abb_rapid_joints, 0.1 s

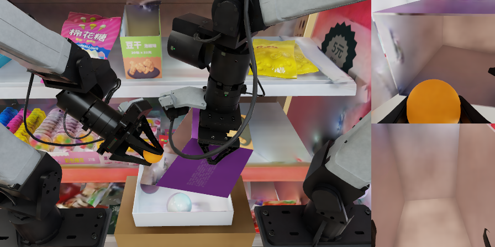R joints 55 74 52 -61 0 -30, 128 -58 -12, 7 9 -99, 99 -10 6, 94. L joints -17 73 28 -42 52 -7, 122 63 -42, -20 -77 -61, -10 -60 79, 39. Camera -237 2 306, 80 -2 -60, -2 -100 0
T_ROB_R: MoveAbsJ [55.0,73.9,51.5,-61.4,0.3,-29.8], vmax, fine, tool0;
T_ROB_R: g_MoveTo 94.2;
T_ROB_L: MoveAbsJ [-16.7,72.9,28.0,-41.9,52.2,-7.2], vmax, fine, tool0;
T_ROB_L: g_MoveTo 38.8;

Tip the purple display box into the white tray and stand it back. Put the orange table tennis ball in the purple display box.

T_ROB_R: MoveAbsJ [55.2,71.8,49.8,-59.4,-2.8,-30.6], vmax, fine, tool0;
T_ROB_R: g_MoveTo 89.2;
T_ROB_L: MoveAbsJ [-25.1,73.6,25.3,-28.1,52.8,-20.1], vmax, fine, tool0;
T_ROB_L: g_MoveTo 35.9;
